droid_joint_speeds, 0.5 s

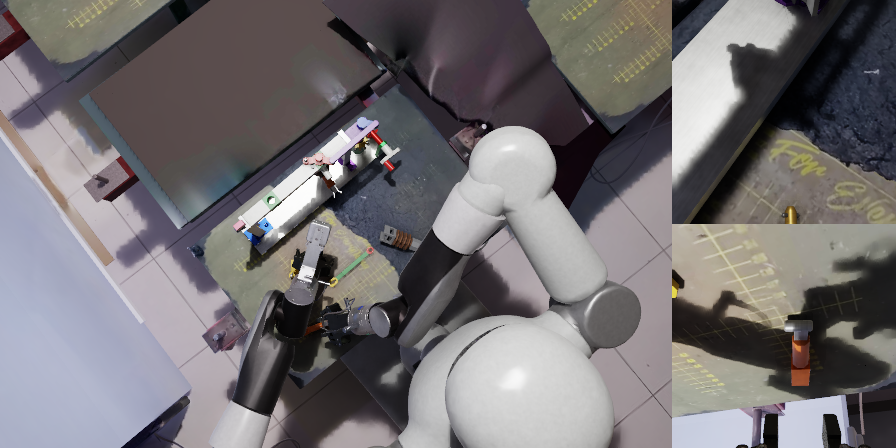R joints 111 2 -118 -116 -49 -15 33, 247 163 53, 20 50 -84, -93 36 0, 27. L joints -63 52 85 -113 -77 51 11, 385 80 -18, 29 -41 -87, -81 -58 0, 14. Camera 329 67 1302, 6 -5 -100, -63 -77 0

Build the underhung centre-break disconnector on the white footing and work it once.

[-0.10, 0.01, 0.10, 0.07, -0.06, -0.13, 0.05, 0.62, 0.00, 0.00, 0.00, 0.00, 0.00, 0.00, 0.00, 1.00]
